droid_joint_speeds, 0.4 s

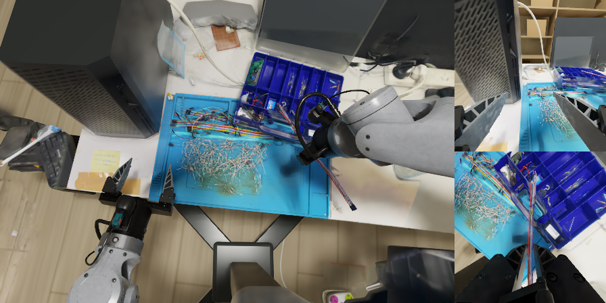R joints 35 -53 -52 -120 140 33 -29, 358 -104 108, 17 11 -98, 58 -82 0, 8. L joints 156 -71 -110 -141 -25 3 -6, 298 250 135, 95 -14 -27, -14 -99 1, 83. Camera 167 90 743, 27 -1 -96, 2 -100 1

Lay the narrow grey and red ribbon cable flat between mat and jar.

[0.17, 0.36, -0.27, -0.06, 0.23, -0.14, -0.24, 0.99, 0.00, 0.00, 0.00, 0.00, 0.00, 0.00, 0.00, 0.00]
